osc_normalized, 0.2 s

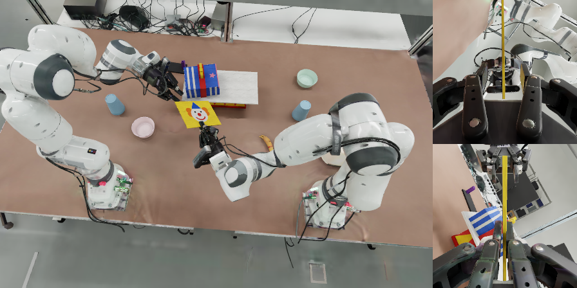R 193 80 278, 86 51 -1, 26 -43 86, 4. L 308 193 302, -52 -82 -23, 27 -41 87, 40. Camera -292 -4 1190, 40 2 -92, 8 -100 2

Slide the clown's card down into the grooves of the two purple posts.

[0.000, 0.000, 0.000, 0.000, 0.000, 0.000, 1.00, -0.049, -0.067, -0.021, 0.012, 0.000, -0.014, 0.07]
